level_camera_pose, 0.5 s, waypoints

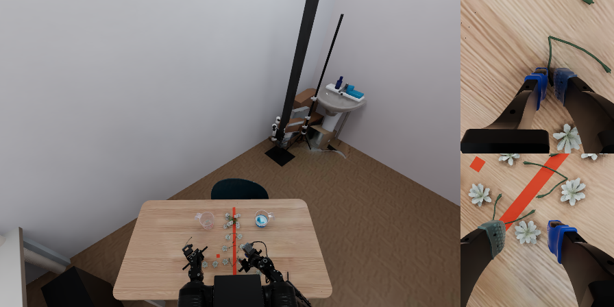R 55 1189 341, -52 76 40, 75 18 64, 42. L -224 1237 353, -23 94 23, 72 0 69, 9. Camera 1249, -1 72 69, 100 2 0
R514797335448576540575518564042 L444809338477594523572500569009

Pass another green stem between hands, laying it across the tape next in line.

R517794335446576536575525561042 L445810338478595523572500570000
